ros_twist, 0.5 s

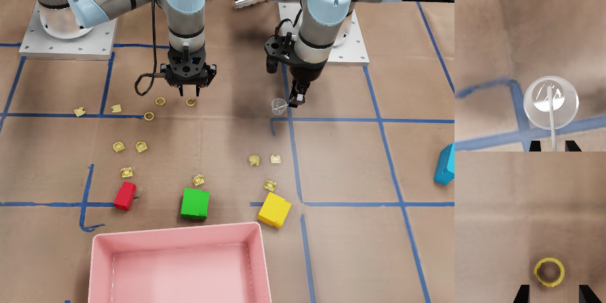R 254 -23 35, 0 0 -100, 1 -100 0, 35. L 293 243 54, 0 0 -100, -98 19 0, 18. Camera 866 16 804, -49 6 -87, 2 100 6

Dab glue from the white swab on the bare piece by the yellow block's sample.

right_twist: {linear: {x: 0.000, y: 0.000, z: 0.000}, angular: {x: 0.00, y: 0.00, z: 0.00}}
right_gripper: {position: 0.036}
left_twist: {linear: {x: 0.000, y: -0.001, z: -0.001}, angular: {x: 0.00, y: 0.00, z: 0.00}}
left_gripper: {position: 0.000}
